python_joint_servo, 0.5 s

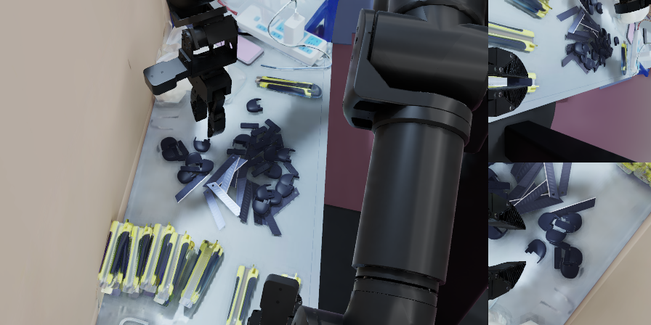R joints -55 -28 82 -88 -99 65 -42, 343 -70 80, 6 7 -100, 71 -71 -1, 44. L joints -4 71 -71 -75 12 -47 -25, 112 262 69, -2 -80 -60, -100 3 0, 10. Camera 80 704 1107, 13 -56 -82, -97 -23 0
right.servo_j([-0.954, -0.485, 1.433, -1.532, -1.725, 1.139, -0.739])
right.gripper.move(0.044)
left.servo_j([-0.071, 1.237, -1.247, -1.310, 0.210, -0.814, -0.437])
left.gripper.move(0.010)

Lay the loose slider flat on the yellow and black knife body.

right.servo_j([-1.204, -0.465, 1.788, -1.662, -1.055, 1.084, 0.044])
right.gripper.move(0.051)
left.servo_j([-0.048, 1.100, -1.184, -1.099, 0.175, -0.896, -0.488])
left.gripper.move(0.000)
